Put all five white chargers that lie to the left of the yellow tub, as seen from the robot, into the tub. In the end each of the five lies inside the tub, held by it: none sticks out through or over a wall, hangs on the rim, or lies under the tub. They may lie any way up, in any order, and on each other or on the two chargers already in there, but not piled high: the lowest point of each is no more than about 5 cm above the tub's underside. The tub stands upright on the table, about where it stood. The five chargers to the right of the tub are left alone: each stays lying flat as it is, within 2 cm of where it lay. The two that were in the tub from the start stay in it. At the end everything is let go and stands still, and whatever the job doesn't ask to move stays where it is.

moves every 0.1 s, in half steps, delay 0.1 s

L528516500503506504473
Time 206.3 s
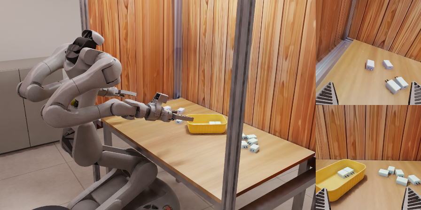C520 R534655642577533554559497419119e388619563 L455661744574537556566468432119e332620641

L559534499505510507473
L588552496508520515487e505604613
L603560496513526520500e518614641
L613560496518532522500
L611562499518534524500
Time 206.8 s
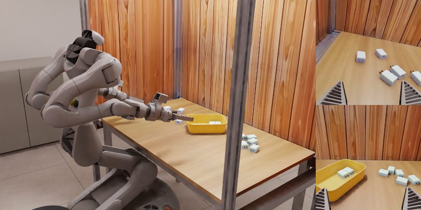C520 R534655642577533554559497419119e388619563 L475675742577544546557483420090e337638662

L608558505516532522500
L606554508515528520500
L589538512512520514500
L569524515509512509500
L538510512505506505500
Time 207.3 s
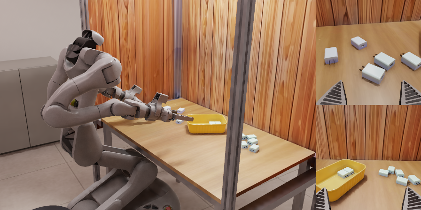C520 R534655642577533554559497419119e388619563 L497688743579551534541499409090e351653688

L513502506
hold
hold
hold
L526514512499500504500
L552526522497498507500
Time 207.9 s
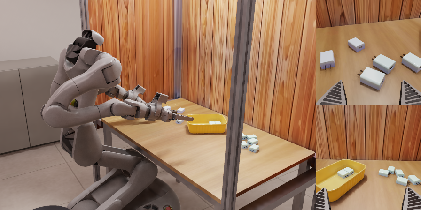C520 R534655642577533554559497419119e388619563 L500689744578553533540500408090e357655693

L557532529499498506500
L550536524
L535534519
L526526514
L513512508498498500460
